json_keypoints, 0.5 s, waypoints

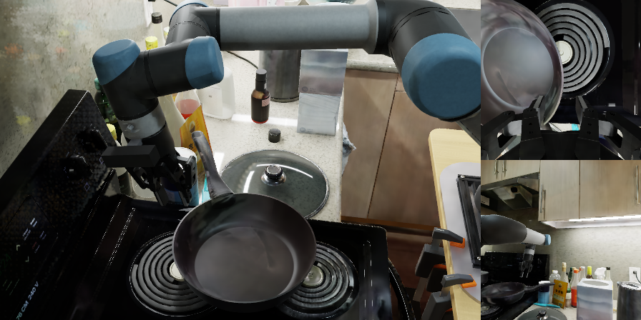R 704 283 181, -25 3 -97, 96 -10 -25, 40. Camera 456 949 860, 14 -75 -65, -98 -18 0
{"arm": {"points": [734.0, 278.8, 297.4, 674.9, 285.8, 189.0, 732.5, 279.8, 173.7]}}

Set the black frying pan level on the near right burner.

{"arm": {"points": [717.3, 304.2, 237.3, 658.0, 311.2, 129.0, 715.8, 305.2, 113.7]}}
